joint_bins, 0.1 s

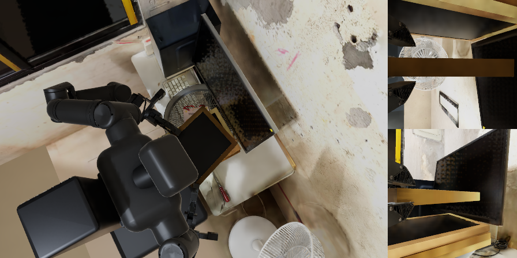R joints 70 -38 3 -128 -87 14 42, 131 -82 227, 62 78 1, 1 1 -100, 27. L joints 57 36 19 -120 90 50 -45, 167 153 226, 48 -88 -1, 1 -1 100, 57. Camera 107 -108 1475, 10 20 -98, 89 -46 0

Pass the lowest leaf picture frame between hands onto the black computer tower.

128 128 128 128 128 128 128 0 128 128 128 128 128 128 129 127
